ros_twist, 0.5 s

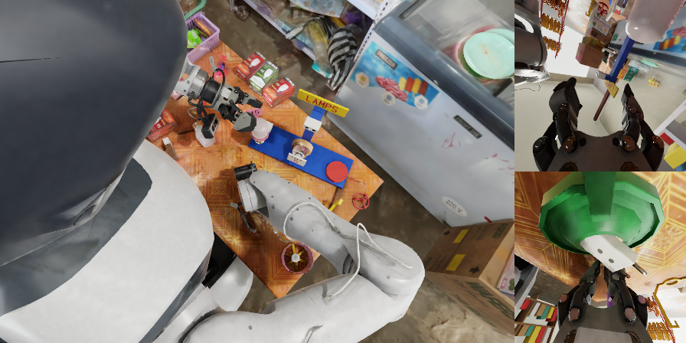R 237 -86 27, 0 1 -100, 89 -46 0, 6. L 371 63 272, 37 -87 -33, 79 48 -39, 73. Camera 128 -177 925, 20 19 -96, 71 -71 1

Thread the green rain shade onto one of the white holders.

right_twist: {linear: {x: 0.000, y: -0.001, z: -0.002}, angular: {x: 0.01, y: 0.00, z: 0.00}}
right_gripper: {position: 0.021}
left_twist: {linear: {x: 0.000, y: 0.000, z: 0.000}, angular: {x: 0.00, y: 0.00, z: 0.00}}
left_gripper: {position: 0.074}
